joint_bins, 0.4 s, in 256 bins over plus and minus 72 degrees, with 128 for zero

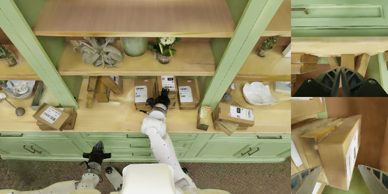R joints -75 -98 64 -109 -121 35 68, 582 -118 222, 89 -28 -37, 35 -11 93, 63. L joints 62 -2 11 -135 131 30 -59, 347 266 72, 91 -2 -40, 2 100 1, 0. Camera -3 3 1085, 54 0 -84, -1 -100 -1

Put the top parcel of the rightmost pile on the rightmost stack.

128 127 126 123 123 126 135 187 128 128 128 128 128 128 128 0
